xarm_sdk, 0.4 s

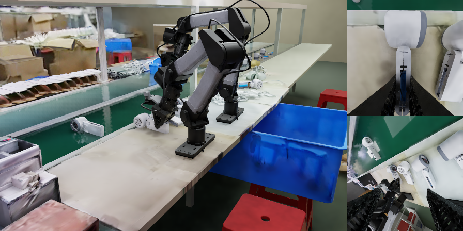R 258 -96 186, 10 51 -85, -45 -74 -50, 93. L 195 122 26, 41 -3 -91, -7 -100 -1, 20. Camera -411 1085 460, 46 -83 -33, -87 -49 0
right.set_servo_cartesian([258.4, -96.1, 186.2, -149.6, 9.0, -26.0])
right.set_gripper_position(841)
left.set_servo_cartesian([195.1, 121.6, 26.1, -179.7, -24.4, -4.4])
left.set_gripper_position(183)

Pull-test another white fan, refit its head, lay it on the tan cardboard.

right.set_servo_cartesian([258.6, -95.9, 186.2, -149.6, 9.1, -26.0])
right.set_gripper_position(850)
left.set_servo_cartesian([195.1, 121.3, 40.1, -179.8, -24.2, -4.4])
left.set_gripper_position(0)
